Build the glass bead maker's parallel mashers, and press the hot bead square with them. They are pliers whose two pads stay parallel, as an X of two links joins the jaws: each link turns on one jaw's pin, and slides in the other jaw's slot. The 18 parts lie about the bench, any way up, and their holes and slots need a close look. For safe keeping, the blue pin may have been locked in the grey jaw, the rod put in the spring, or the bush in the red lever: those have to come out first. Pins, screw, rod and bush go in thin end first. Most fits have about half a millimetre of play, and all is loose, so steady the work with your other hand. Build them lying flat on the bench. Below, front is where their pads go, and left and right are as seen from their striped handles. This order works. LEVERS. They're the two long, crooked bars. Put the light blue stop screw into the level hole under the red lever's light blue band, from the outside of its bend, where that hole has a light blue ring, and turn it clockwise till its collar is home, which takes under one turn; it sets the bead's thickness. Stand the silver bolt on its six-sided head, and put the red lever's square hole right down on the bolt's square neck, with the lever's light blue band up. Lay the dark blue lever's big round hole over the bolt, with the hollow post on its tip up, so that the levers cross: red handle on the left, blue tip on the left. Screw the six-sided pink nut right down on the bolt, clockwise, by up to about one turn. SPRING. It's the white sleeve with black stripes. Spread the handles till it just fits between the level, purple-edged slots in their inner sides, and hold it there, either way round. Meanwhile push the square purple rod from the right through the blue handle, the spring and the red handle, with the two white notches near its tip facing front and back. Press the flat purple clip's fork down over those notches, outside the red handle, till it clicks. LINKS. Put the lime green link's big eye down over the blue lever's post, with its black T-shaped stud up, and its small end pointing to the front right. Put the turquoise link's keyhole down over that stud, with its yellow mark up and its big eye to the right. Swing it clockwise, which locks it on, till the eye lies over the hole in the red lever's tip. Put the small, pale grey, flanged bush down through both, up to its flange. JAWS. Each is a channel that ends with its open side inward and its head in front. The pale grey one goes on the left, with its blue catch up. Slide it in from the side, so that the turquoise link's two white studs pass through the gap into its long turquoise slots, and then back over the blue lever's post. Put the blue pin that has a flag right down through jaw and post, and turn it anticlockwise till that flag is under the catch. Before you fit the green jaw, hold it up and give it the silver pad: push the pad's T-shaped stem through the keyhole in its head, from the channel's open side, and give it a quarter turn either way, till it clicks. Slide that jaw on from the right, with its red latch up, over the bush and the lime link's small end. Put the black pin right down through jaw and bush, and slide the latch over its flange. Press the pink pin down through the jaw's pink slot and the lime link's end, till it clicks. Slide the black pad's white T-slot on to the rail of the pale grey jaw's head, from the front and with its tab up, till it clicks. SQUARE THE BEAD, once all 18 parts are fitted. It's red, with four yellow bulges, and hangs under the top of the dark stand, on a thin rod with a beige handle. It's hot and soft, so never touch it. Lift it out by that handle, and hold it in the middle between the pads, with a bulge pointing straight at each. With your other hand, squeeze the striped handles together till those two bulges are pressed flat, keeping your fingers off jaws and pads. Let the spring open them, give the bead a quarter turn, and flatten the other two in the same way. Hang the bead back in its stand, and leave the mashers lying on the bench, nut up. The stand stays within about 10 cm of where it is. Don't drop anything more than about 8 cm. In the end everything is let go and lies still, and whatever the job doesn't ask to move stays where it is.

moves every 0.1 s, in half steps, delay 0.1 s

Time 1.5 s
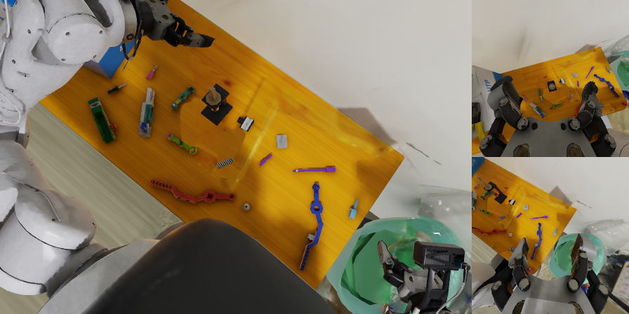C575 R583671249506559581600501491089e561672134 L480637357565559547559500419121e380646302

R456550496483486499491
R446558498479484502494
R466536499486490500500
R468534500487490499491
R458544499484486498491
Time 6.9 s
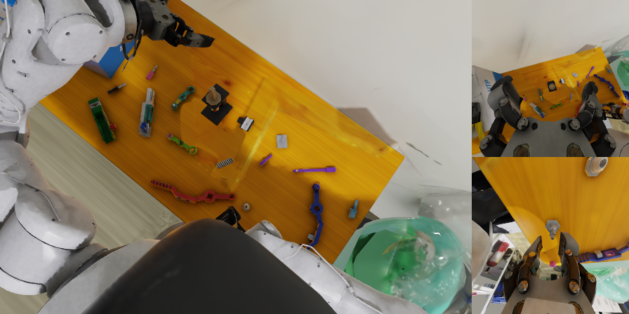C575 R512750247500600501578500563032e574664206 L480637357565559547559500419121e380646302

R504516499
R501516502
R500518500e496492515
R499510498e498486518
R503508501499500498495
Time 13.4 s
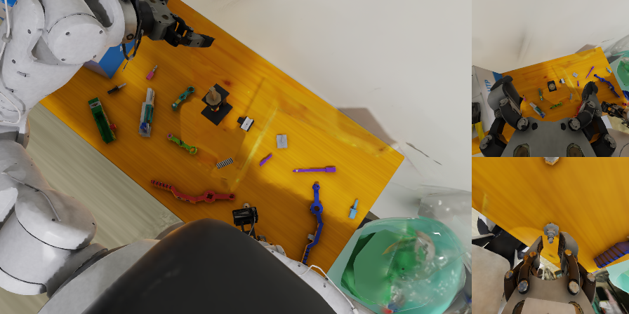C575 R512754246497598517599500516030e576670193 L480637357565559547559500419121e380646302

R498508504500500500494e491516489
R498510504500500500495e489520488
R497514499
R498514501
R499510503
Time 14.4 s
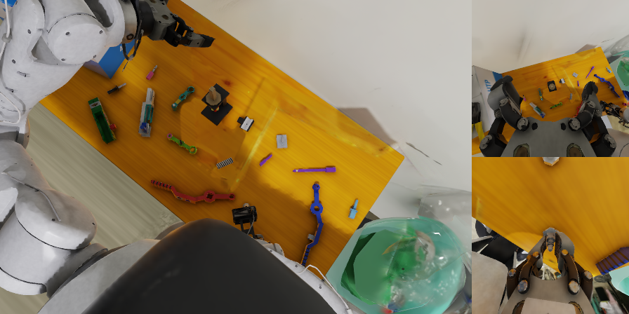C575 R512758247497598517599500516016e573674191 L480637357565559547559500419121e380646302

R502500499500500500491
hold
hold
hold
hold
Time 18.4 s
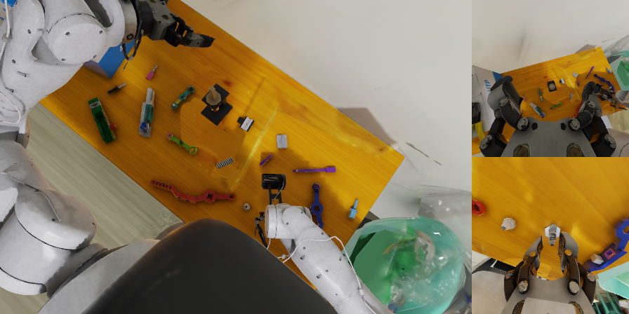C575 R528754269499599517600502497030e572673197 L480637357565559547559500419121e380646302

R543436503497506499500
R563450508497510499500
R568462512497510499500
R573470509494512499500
R547480509497508499500
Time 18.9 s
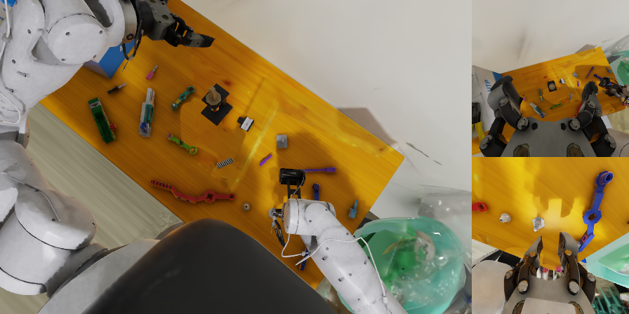C575 R540742269499599514600502492031e578666195 L480637357565559547559500419121e380646302

R550486510497508499500e517470501
R562488506496510501500e518464502
R584486511496512498500
R555492507497508499500
R550496507496510501500
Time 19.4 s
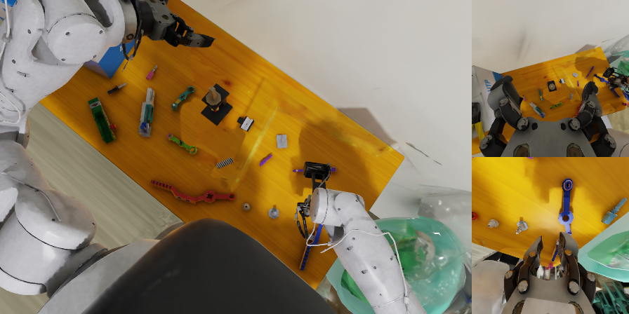C575 R554738272500599511599502485031e581660195 L480637357565559547559500419121e380646302

R562500509494510502500
R578500513496512501500e508476512
R549500508497510499500e508476509
R552506506496508498500
R560514508496508501500
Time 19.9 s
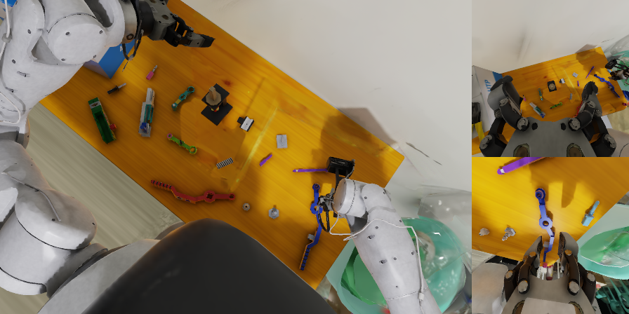C575 R567739274500600507597502477031e583656196 L480637357565559547559500419121e380646302

R573516509494512499500
R546508508496510501500
R542514508496508501500
R547524509497508502500
R552526506497510499500e491494526
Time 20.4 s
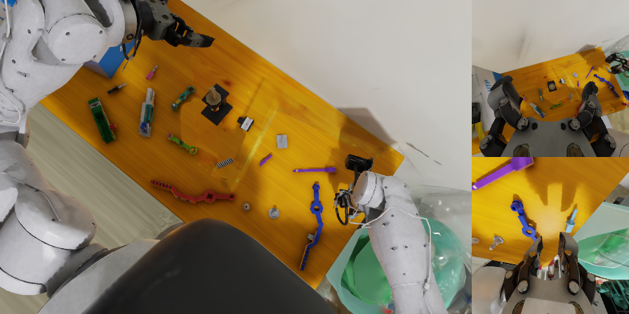C575 R581743276500600503596501471031e581656200 L480637357565559547559500419121e380646302

R542522505497508499500e491494526
R527510504
R521508503498504501500
R519510504498504501500
R521512503
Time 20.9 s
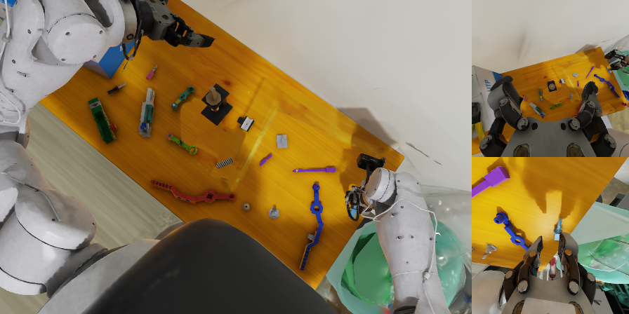C575 R589748277499600501594501467031e579656205 L480637357565559547559500419121e380646302

R514510503498504501500
R511508502
R508506502
R508506502
R510506501500504500500
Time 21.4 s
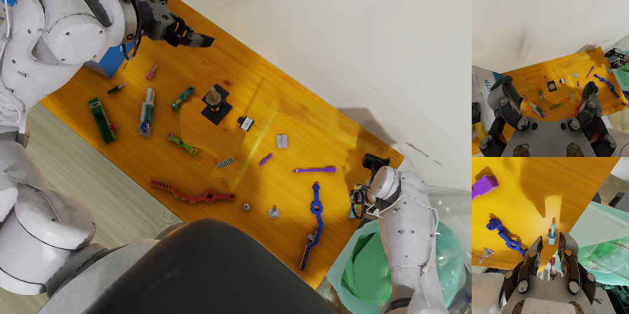C575 R593750277499600500594501465031e577657208 L480637357565559547559500419121e380646302

R508506502
R506504501e496492512
Re498490511
R504498499
hold
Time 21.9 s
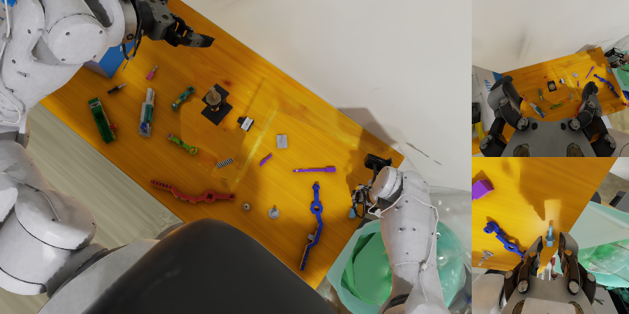C575 R594751277499600500593501464031e576656210 L480637357565559547559500419121e380646302

hold
hold
R501508504486506504496
R500518507474510508500
R496520505483510504491
R497514495491508501493e415512567
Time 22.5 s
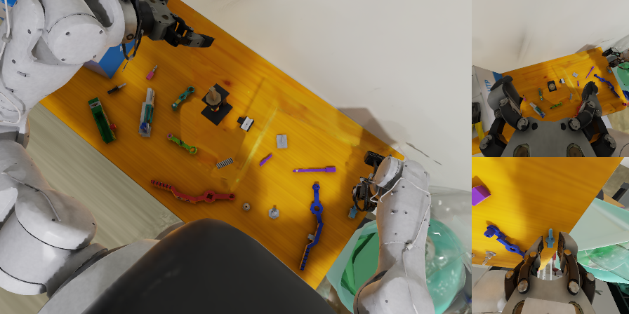C575 R595753279496600491592500461027e567657220 L480637357565559547559500419121e380646302

R500508493e453506534
Re472502519
Re482502512
Re485502510
Re487502509
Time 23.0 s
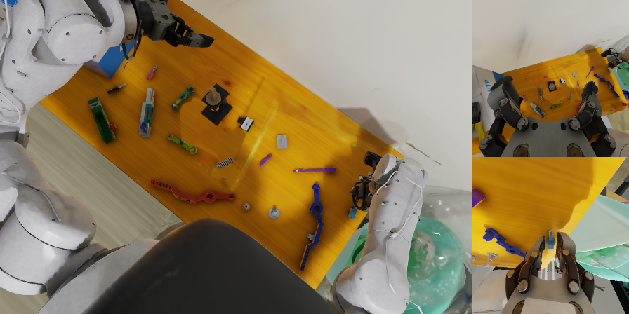C575 R594754278496599489591499459022e559658227 L480637357565559547559500419121e380646302

Re487500509
Re487500509
Re488500508
hold
hold
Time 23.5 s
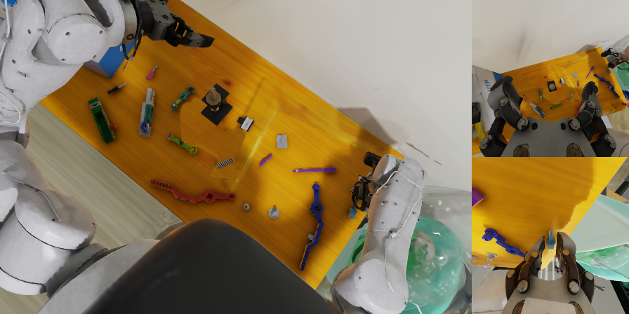C575 R594754278495599489591499459022e558658227 L480637357565559547559500419121e380646302

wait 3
R500486500497502499500
R500486500
R502492506e489496509
Re487500509
Re487500509
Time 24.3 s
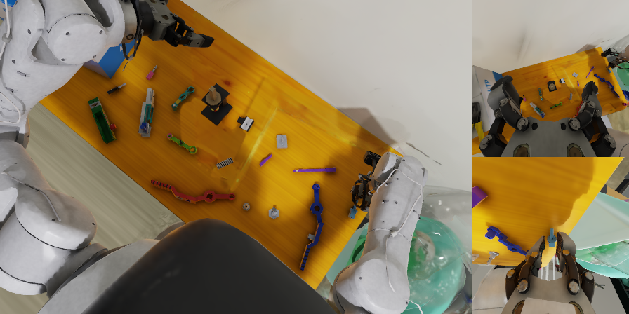C575 R594752278495599487591499458022e559658227 L480637357565559547559500419121e380646302

Re490500507
hold
hold
R502510503512500497500
R503518505520500494500
R506518494520500494500e580502415
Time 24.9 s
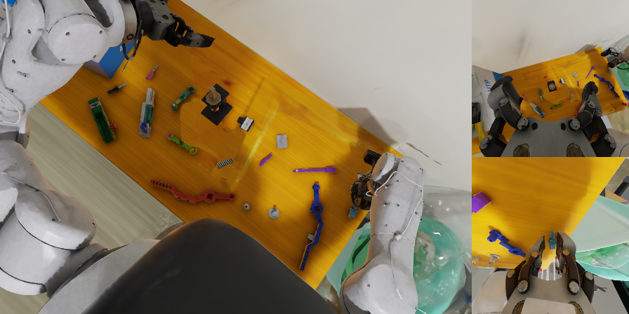C575 R594754279498600492590499457022e563658224 L480637357565559547559500419121e380646302

R499514496511498498495
R496514501503498501495
R500512500
R500512500
R500512500
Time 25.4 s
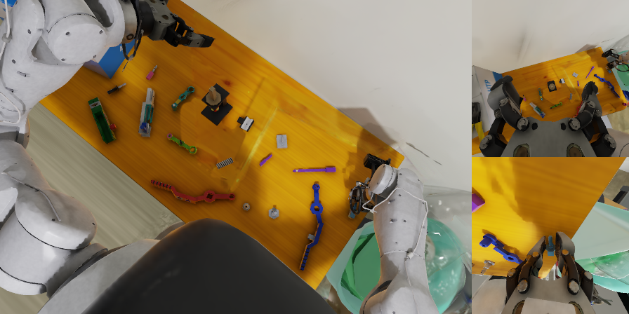C575 R595757279499600499591500457017e571659215 L480637357565559547559500419121e380646302

R498510501
R498504501503500501482
R500502500503500501482
R503500498500500500492
R502500499500500500492
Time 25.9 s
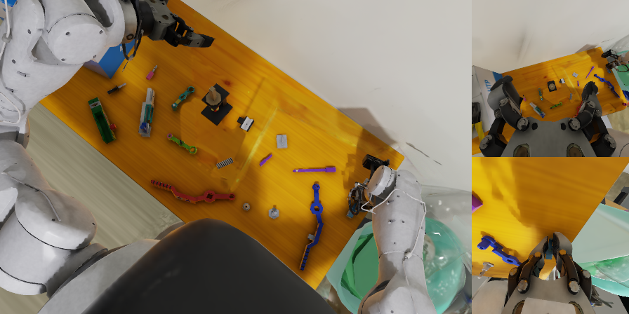C575 R595759279499600500591501458008e570660215 L480637357565559547559500419121e380646302

R500500500500500500492
hold
hold
hold
hold
R496472501499504503492 L514518481494502499490
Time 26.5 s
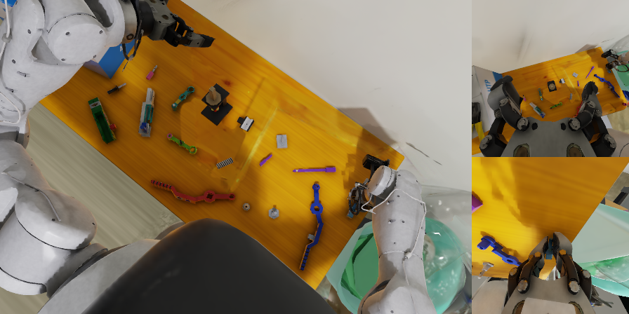C575 R595759279499600500591501458008e571659215 L480637357565559547559500419121e380646302

R492444503501506504492 L528538462489504498490
R496452508 L524534467490504499493e487484494
R485470510504508507492 L524532467490504499483e482474495
R471474510504516514492 L527542461489502502484
R467470512506518516492 L533552449487504502490
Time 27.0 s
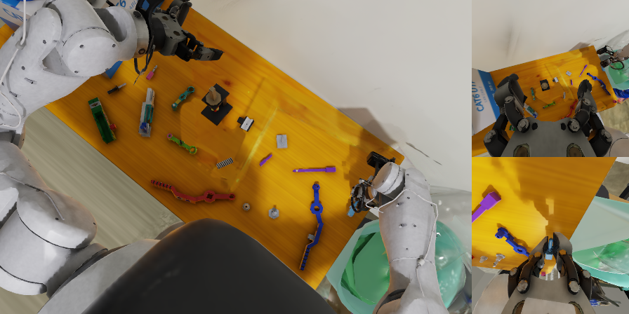C575 R592750280495600501587505451008e575656211 L485644349567561541557492418101e379645301

R481480508504512509492 L523532466490504499500
R478482507504512509492 L524530467492504498484
R471476510504516514492 L531538460489504498484e501500502
R466474511507518517492 L536548449484506498490e504502502
R478484507505512511492 L521532467491504501500
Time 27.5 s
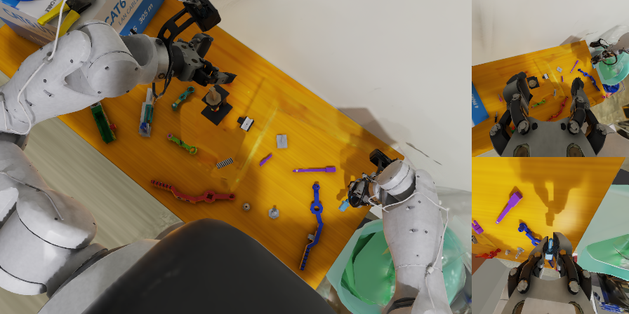C575 R585744282484598507578517440008e578656208 L493654339569565533554483418081e380646301

R480484506504512509492 L523530466492504498484
R471478510504516514492 L531536460489504498484
R467474512506518516492 L534548451486506500490
R478484507504512509492 L524528467492504498500
R477484508505512511492 L524528467492504498484
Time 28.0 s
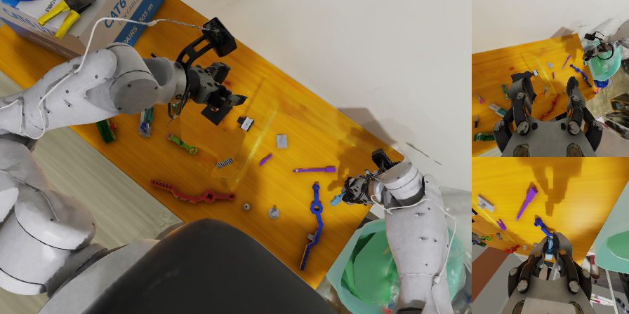C575 R578739284475596513567527431008e580656203 L499663330570567524552475418064e383650302

R471478510504516514492 L531538460489504498484
R467474512506518516492 L536546449484506498491
R477482508505512511492 L524530464490504499500
R477484506505512511492 L524528467492502498492
R472480509504516514492 L530536458489504498492
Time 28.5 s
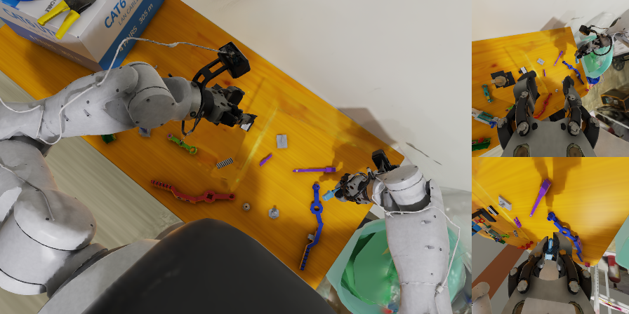C575 R572734287467592521554537424008e581658199 L506672321572568516549467419048e387656302

R466476511506518516492 L535546448486506497495
R478484507504512509492 L524530467492502498500
R477482506504512509492 L521532467490502499493
R471476510504516514492 L530540458487504499493
R466474511507518517492e502510477 L534548451484506498500
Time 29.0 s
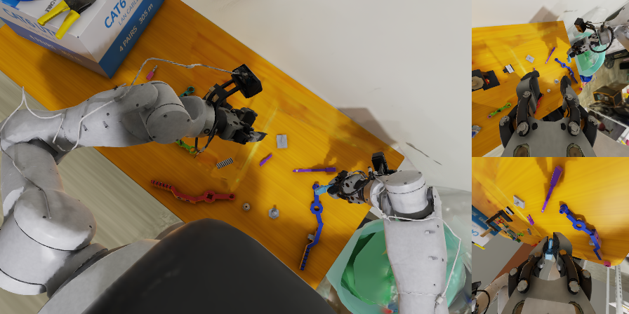C575 R565729289461587529538544419008e581661195 L513680311573568507546459421037e392663301

R478484507505512511492 L524532467490504499500
R474480505503516512492 L522532468490502499500
R458468513506524520492 L529538461487502499500
R466476511506516516492 L521532467490504499500
R465476509506518516492 L507514486
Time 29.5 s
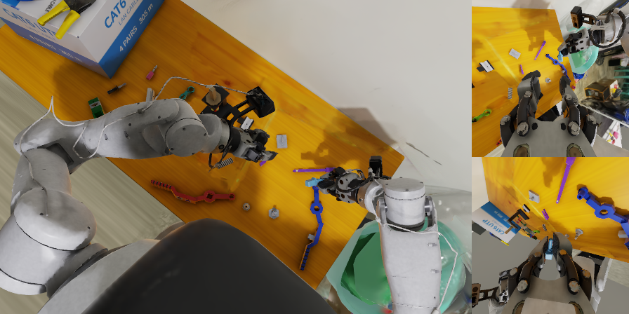C575 R557723292455580540517552416008e580666189 L520689301574567498543450425035e397670298

R457466515507526522492
R443460516511528527492e495518467
R448464513508528523492
R448462513507528522492
R442460515508528526492e469540475
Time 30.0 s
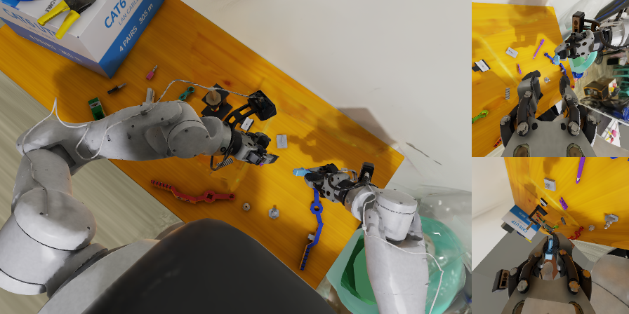C575 R547714296453568557486558420008e576673182 L520690300574567497542450425035e398670298

R462476508506516516492
R470482506503512512492
R469474511506518516492
R461472510507516517492e498502487
R474484505504508509492e518482491
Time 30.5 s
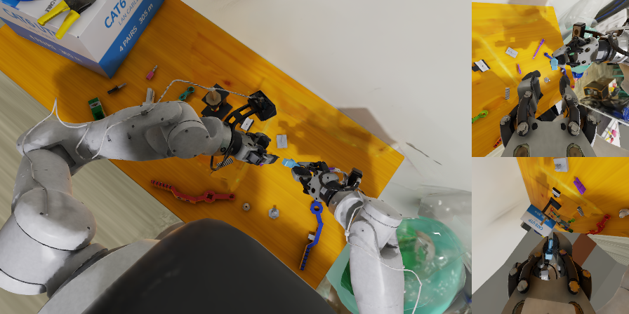C575 R538706300455557569463558428008e570680178 L520690300574567497542450425035e398671298

R486494500501506504492
R483488504502510506492
R481488503503508508492
R482488505503506508492e511490498
R488490503502506506492e513486498
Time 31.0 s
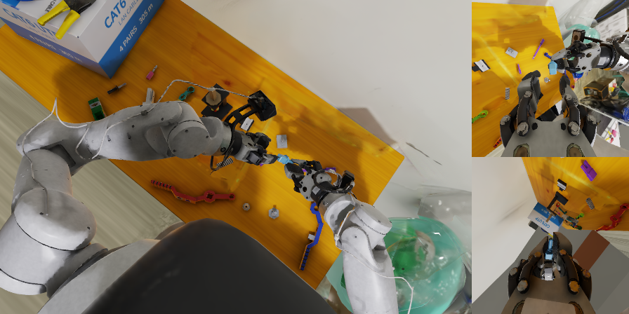C575 R533703301457552574453557432008e571680176 L520690300574567497542450425035e398671298

R490494499501504502492
R487494502501504504492
R487494502501504504492
R489494502
R494494502
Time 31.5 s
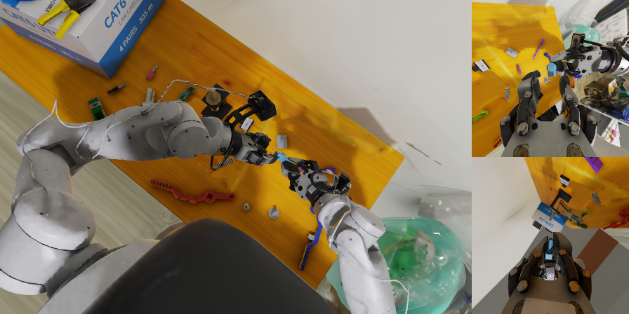C575 R531702302459550576448556435008e572679176 L520690300574567497542450425035e398671298

R496496501
R496498501
R496498501
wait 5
L509506499501498502494
L515512497502496503494
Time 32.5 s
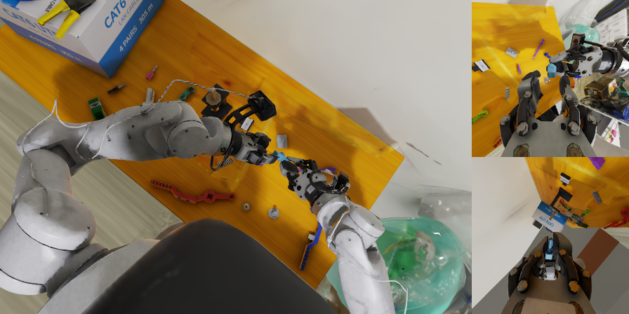C575 R531701302459550576448556435008e572679176 L520691300574567497543450425034e398671298

L517510493
L514506496499498503500
L512506499
L510506501
L510508501
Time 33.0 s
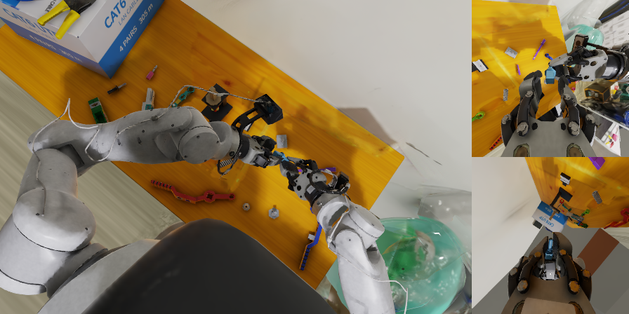C575 R531701302459550576448556435008e572679176 L524693299572569499546451426029e402672299

L510508501
L507504500
L503500501502500499478
L501498502502500499478
L500500500500500500488
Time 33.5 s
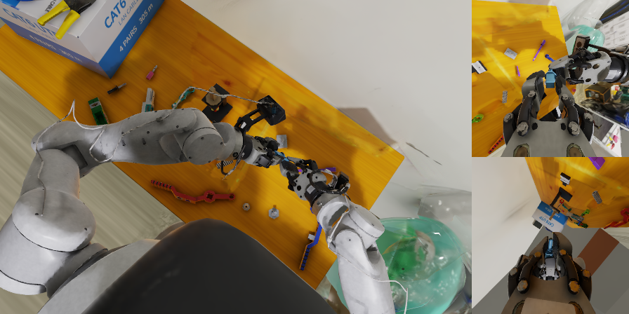C575 R531701302459550576448556435008e572679176 L525695300573569500546451425018e404673299

L500500500500500500491
L500500500500500500491
L500500500500500500491
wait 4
R500500500501500502514 L496510519502498513490
R502500499501500502508 L491520540505494526490
R511488488500500500507 L491524559508490530490
R519482475 L493520555508492530490
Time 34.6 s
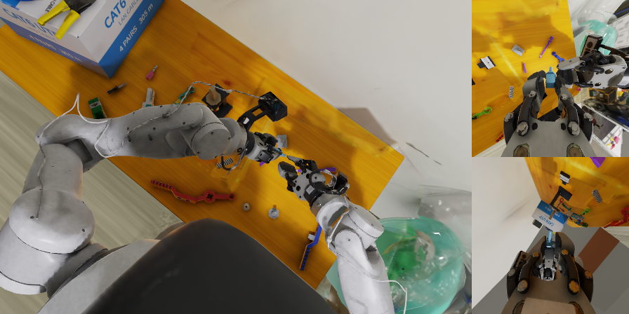C575 R530701301458550576448555435016e571679176 L524698304564577503553459426017e408670302

R491504475489500498500 L496518551509494528490
R457530478479496497500 L495514547508494526490
R441532484483492499500 L496512537506494520490
R445530489483494499507 L497510536505496518490
R442538489479494497507e497500536 L496514534504496521490
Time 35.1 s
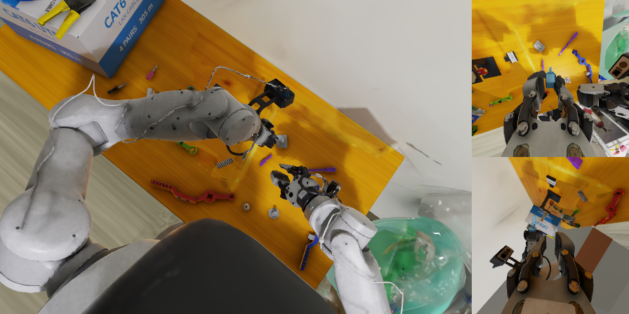C575 R524705296458560568450548427018e571679177 L521703316543589511565477427017e417663310

R434538491479492497500e496498544 L497512538506494520490e533458528
R462522494487494499500 L498506523503496512490e517462522
R461522495487496499500 L496506527505496511490
R454536492481496496500 L493510533504496517490
R433538490477492498500 L495514535504496521490
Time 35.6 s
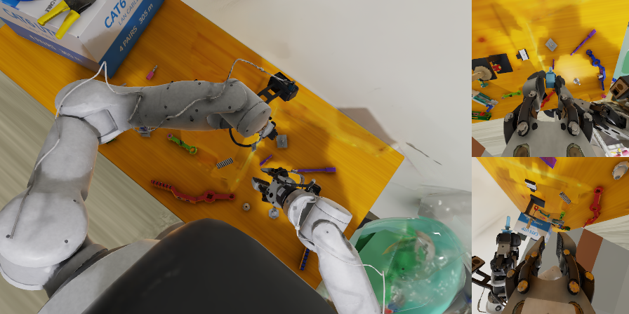C575 R512714293457571556455536418023e569680185 L520707323529595515570490429017e423656315

R461522495487496499500 L500506522505496511490e521462517
R461524495488496501507 L503500508e504466514
R453536491482496498507e485498542 L498496508
R436540490477494498500e477500552 L498496504
R463524496486496497500
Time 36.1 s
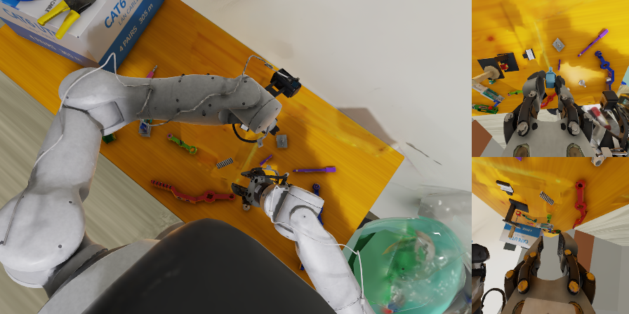C575 R499722291455579541459523412029e564682194 L520708326522596518571496430017e427650318

R463524496487496499500 Le498480508
R451534492482496498500 Le498476508
R435540489477494498500 L499498506
R461524495487496499500
R463524496487496499505
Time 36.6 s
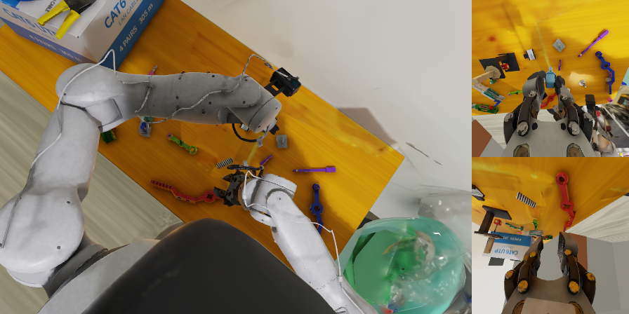C575 R487729289455585527463509408029e557683204 L519708326522596518572497430017e427648319

R453534491481494496505
R435540489477494498500 Le500478507
R462524497487496499500 Le500476507
R465526495487496499500 L499498506
R457532490482496498500
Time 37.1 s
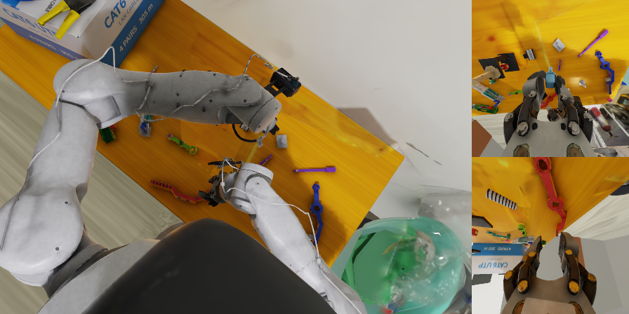C575 R477737287456589512467497406033e548683212 L519708326522596518572496430017e427645319

R450532490482496498500e461486543
R459526493484496498500e471482536
R483516499492498498500
R484512498494498499500 Le501484504
R483514497494498499500 Le501482504
